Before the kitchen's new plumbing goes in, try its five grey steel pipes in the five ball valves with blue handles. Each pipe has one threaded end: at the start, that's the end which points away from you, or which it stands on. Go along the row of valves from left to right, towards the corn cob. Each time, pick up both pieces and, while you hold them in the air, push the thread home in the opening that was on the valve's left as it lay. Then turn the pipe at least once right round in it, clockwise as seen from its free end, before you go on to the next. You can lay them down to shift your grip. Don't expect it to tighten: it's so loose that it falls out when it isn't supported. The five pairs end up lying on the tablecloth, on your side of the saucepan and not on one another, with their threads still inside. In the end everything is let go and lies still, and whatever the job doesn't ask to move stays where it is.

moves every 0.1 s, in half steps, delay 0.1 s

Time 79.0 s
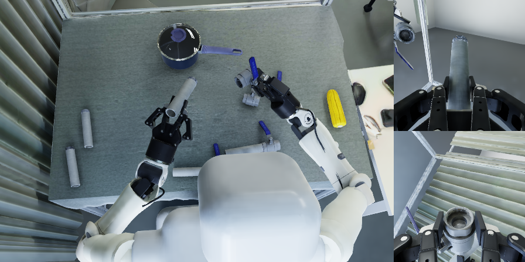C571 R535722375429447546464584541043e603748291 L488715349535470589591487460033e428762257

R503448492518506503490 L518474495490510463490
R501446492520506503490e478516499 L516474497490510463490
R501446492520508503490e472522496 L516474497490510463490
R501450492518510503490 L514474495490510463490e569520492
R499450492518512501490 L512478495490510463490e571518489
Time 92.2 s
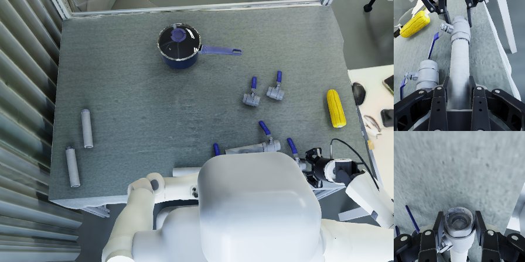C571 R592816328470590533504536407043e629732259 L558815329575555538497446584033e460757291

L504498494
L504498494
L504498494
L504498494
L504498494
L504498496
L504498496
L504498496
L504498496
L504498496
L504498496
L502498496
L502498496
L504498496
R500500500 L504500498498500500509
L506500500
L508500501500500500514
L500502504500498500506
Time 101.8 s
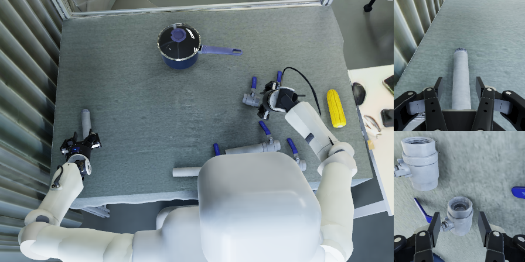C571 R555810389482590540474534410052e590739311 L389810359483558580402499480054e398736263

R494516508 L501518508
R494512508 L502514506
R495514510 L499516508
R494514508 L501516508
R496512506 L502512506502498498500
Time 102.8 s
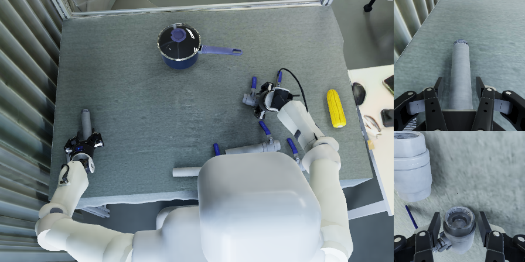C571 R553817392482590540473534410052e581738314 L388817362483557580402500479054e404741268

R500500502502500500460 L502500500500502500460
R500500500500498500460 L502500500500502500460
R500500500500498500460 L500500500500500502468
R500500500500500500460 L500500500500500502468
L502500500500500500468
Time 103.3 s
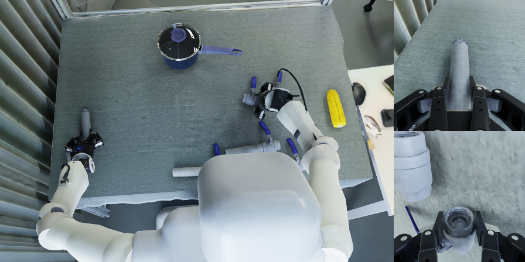C571 R553817393482590540474535410043e582738314 L388817362483557580402500479033e403741267

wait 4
R500480498 L500472498
R500460496 L500444496
R500450500 L494440498506498492490
R500452498502496502490 L496454496511496483490
R500466500509490509490 L498470496516494475490
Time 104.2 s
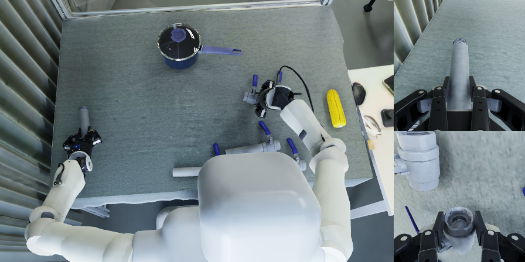C571 R553809391482590540474535410043e588738312 L390808361486556582403507479033e399737264

R500480502517486515490 L500478498518492469490
R504490500519486515490 L502480496516492465490
R500488500521484515490 L504478496516494465490
R500486498521484515490 L506476496514496465490
R500486498519486513490 L508476495512496465490
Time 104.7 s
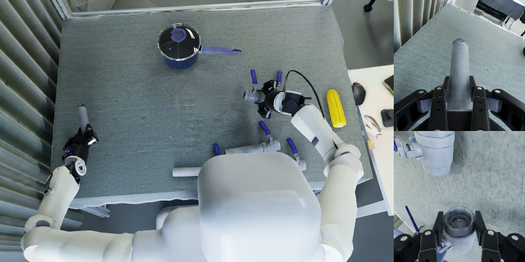C571 R553805392463578551481548414043e596738308 L393803361499546589412541477033e398737259

R500486498521486513490 L510474495512496465490
R498484498521486513490 L514474493510496463490
R500484496521486513490 L518472493508498462490
R498480498521486513490 L520468493508498462490
R498480496521486513490 L522466493506498462490
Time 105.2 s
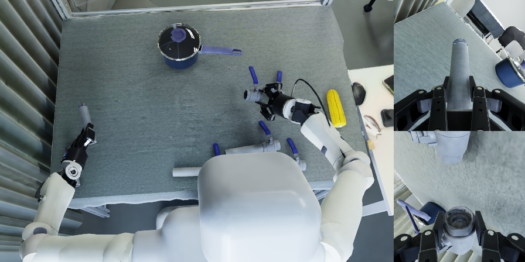C571 R552801392448561559485562423043e602739303 L398796359511537592433571480033e398737254

R498480498523486514490 L524468494504500462490
R502480496523488512490 L528466494504500462490
R500478496523490512490 L530464494502500462490
R498476496523488512490 L533462492503500460490
R498474496523488512490 L533460492502500462490
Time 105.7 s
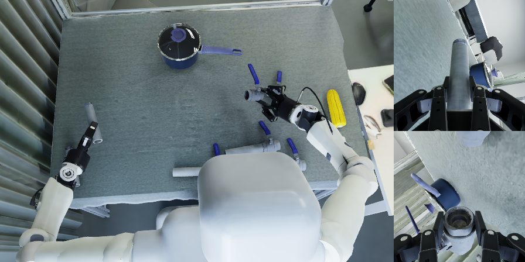C571 R551795391434541563485575436043e604740300 L407788357522528593463591481033e397736250

R500472496525490512490 L535462490500502462490
R500470494525492512490 L537460490498502462490
R496468494525492512490 L539460490496502462490
R494466494525490510490 L541458493496502462490
R494464494525492510490 L541458493496500462490
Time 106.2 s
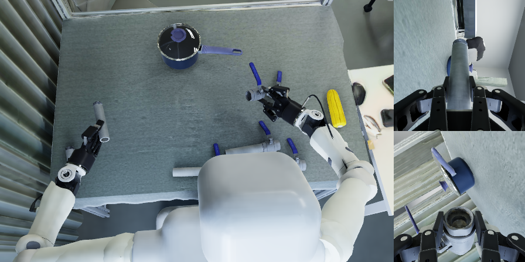C571 R550787389425519564483587454043e604742298 L418778355532521592498598479033e396735246

R496460494525494512490 L543456491496502462490
R495458490527494512490 L547456489496502462490
R495456490527494510490 L547454491494502464490
R493454490527494510490 L549454491492502463490
R493450490527496510490 L549452493494502462490
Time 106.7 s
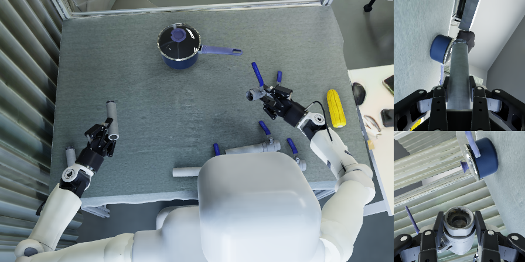C571 R549776386421496561476594475043e604744296 L431767353539514591532591473033e396734243

R493448490528496508490 L551452491494502462490
R491444487528496508490 L551452491492502461490
R491444487526498508490 L553452491492502461490
R491446487524498508490 L553450493492502463490
R493444490524500508490 L555450493492504461490
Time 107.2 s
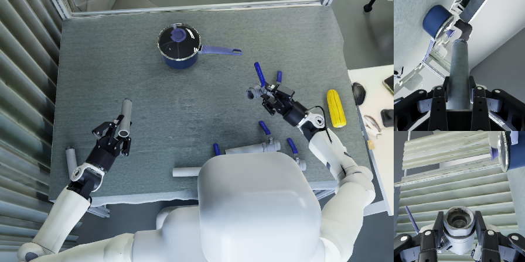C571 R547763383421478557470595497043e604745295 L444755350544506590561571465033e397735242

R493444490522500505490 L555448493492504461490
R493446488522500505490 L555448493492502463490
R495444488522502505490e497512486 L554446495492502463490
R493444490520502505490e495516484 L554446495492502461490
R493444490520502507490 L552444497492502461490
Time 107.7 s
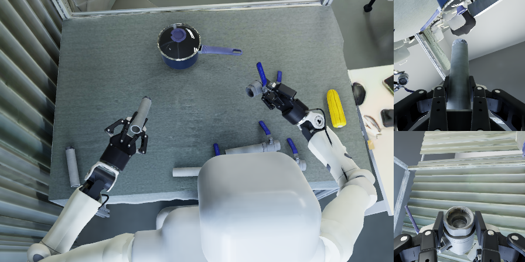C571 R545749380422464552467593515043e605745293 L459743348546500589580542458033e401741242

R491444489520502505490 L554444497492502461490
R491444491518504503490 L554444495492502461490
R493444492518504503490e493514488 L554446495493504459490
R493444490518504503490e485520487 L552446497493504459490
R493444490518504505490 L552446497492502461490
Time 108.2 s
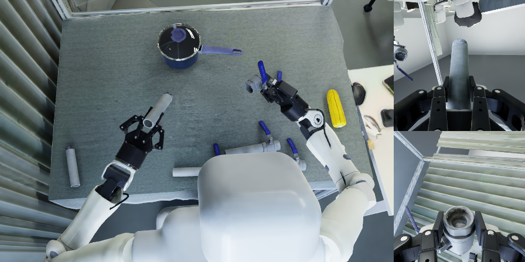C571 R543736378425454548465589531043e605747291 L472731348547492588588507454033e409750246

R493444492518504505490 L552446495492502461490
R491442491518504503490 L550448495492504461490
R491440491518506503490e482516495 L548450497493504459490
R491440491518506501490e478520493 L546452497493504459490
R491444489516506503490 L546454497492504461490
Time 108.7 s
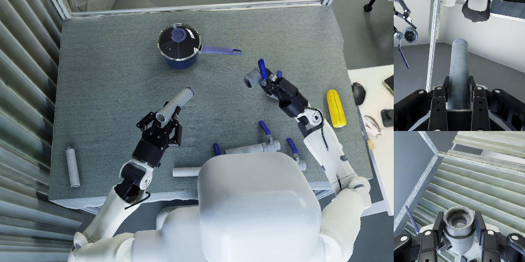C571 R540722376428446543466582546043e602750290 L484720347544485588584472453033e424760252

R491444489516506503490 L542456497492504461490
R489444491516506501490 L540456497493504459490
R487442491518508501490e476512502 L536462498493504459490
R487442489520510499490e472516502 L534464498493504459490e598526502
R485448487518510501490 L526468498494504462490e594520496
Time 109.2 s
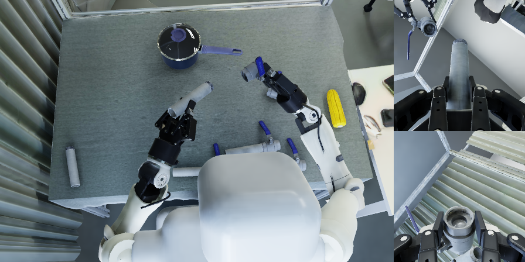C571 R537709373430440540471575560043e599752290 L494711347541478589567441455033e442767256

R485454487516510499490 L518474497494504464490
R489466489512506499490 L512484499496502476490
R489474489512508499490e476512500 L508488499495502480490
R485478491514510499490e470516498 L508490499495502478490
R487480489512508501490 L506490498497502480490
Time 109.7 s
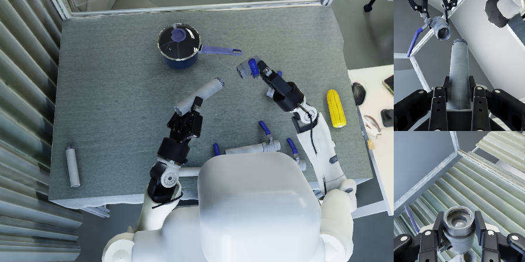C571 R533702371432437539478567570043e595754290 L497706346538473589549425456033e456770255

R491484491510506499490 L506494500497502484490
R494490494506504500490 L502496500499500490490
R494492494e482510495 L500496500499500488490e498500502
R496494494e484510495 L500496500499500490490e479500509
R494494494 L502496498499502490490
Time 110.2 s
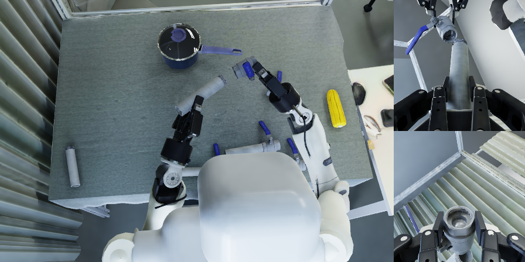C571 R532701369433436538480565574043e591756289 L497706347535472589540418459033e460770254

R494496496e494504498 L502494498501502492490e492500505
R492496494 L502494498499502488490
R496496496e494504498 L502496500500502494490e496500504
R494496494 L500496500499502490490
R496496496 L500496500499500492490
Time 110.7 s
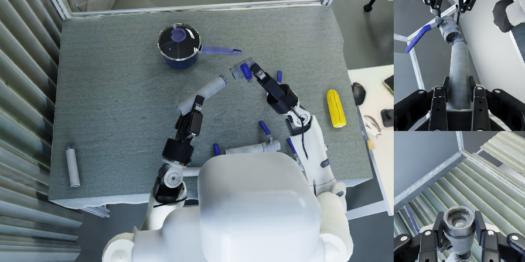C571 R530701368433436538481565574043e590757289 L498706346535470589532414459033e459770255

R498496498 L498496500
R500496500
R500496500
R500496500
R500496500
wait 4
Re502500500 Le488500503
R502500498 L512496505500502496490
Re500502496 L512496505e497498514
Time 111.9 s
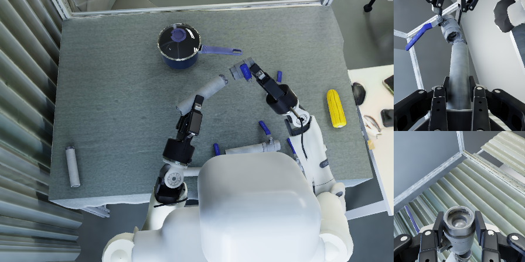C571 R530700368434436538480564574043e589757288 L498705347534470589530413459033e459770256

Re498502498 L506498502e485498513
R502502500498502498490 L512498507498500496490
L517496509
Re496504496 L512496505e503498514
L510498505
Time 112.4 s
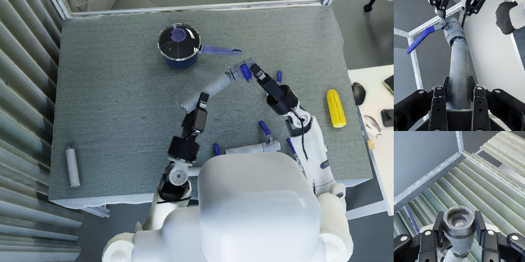C571 R530700368433436539481565574043e589757288 L501704348533469589526412460033e460769258

L510496503
L510492499
Re492504497 L504494498e497498510
R500502502498496504490 L506496500
R498504504495492508490 L508498503502502498490
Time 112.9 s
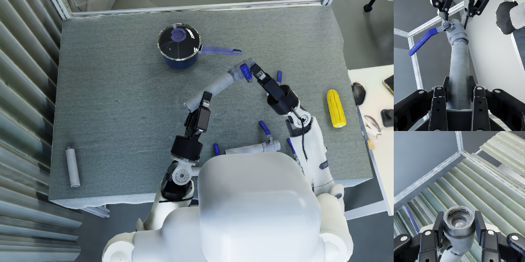C571 R530700368433436538480565573043e588758288 L503703348533469589527412460033e460769260

R498508506491488509490 L507500508504504496490
R495508508489484511490 L507502510504506494490
R496508506494490508490 L503504508
R494506506496490506490 L501504508500504498490
R494508506493486510490e474506504 L503506510502504496490
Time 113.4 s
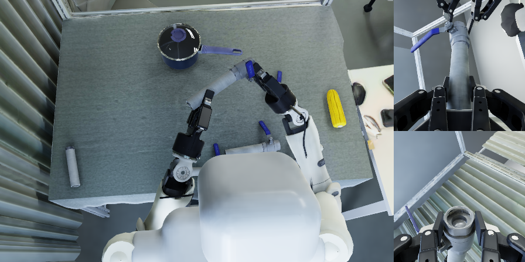C571 R530702369435433536467567566043e586758289 L504703350536466587522413457033e461769260

R496506504494492506490e472508500 L501504508e508500495
R496502502 L500504504
R496500498
R496500498
R496500498
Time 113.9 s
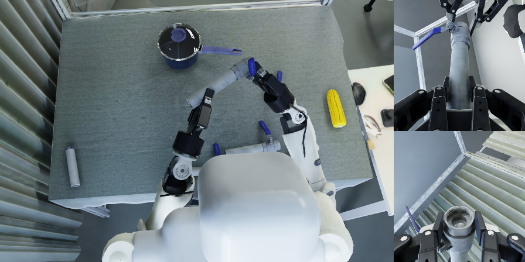C571 R530702370436432536463568563043e584759289 L504704351536464586521413455033e460769260

R496500498
R496500498
R496500498
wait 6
R498502498498498498490 L500502498508500506490
R498502498494498496490 L500502498515500513490
R500504496490500493490 L502504496521498517490
R502504496488500493490 L504504494525496520490
R505506492488498493490 L506504492527496524490
R507506490486498495490 L509504491528496526490
